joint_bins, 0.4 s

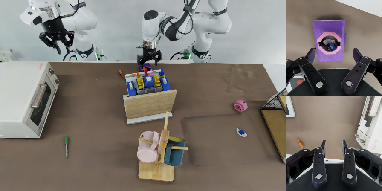R joints 2 -28 3 -121 1 94 -1, 401 -367 344, 0 0 -100, 12 -99 0, 36. L joints -27 -12 -40 -144 -8 136 109, 225 32 71, 2 3 -100, -27 96 2, 86. Camera 1031 -35 884, -58 3 -81, 1 100 2

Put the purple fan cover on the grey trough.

128 128 128 128 128 128 128 106 126 128 130 127 128 129 128 247
